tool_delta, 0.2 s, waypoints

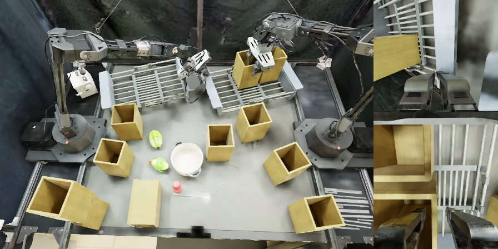R 245 701 637, 0 100 0, 24 -1 -97, 28. L 68 733 653, 62 77 15, -76 64 -14, 1. Camera 831, -2 87 49, 100 3 0

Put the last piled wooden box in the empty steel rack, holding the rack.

R491497451503498496515 L504521513494502499502
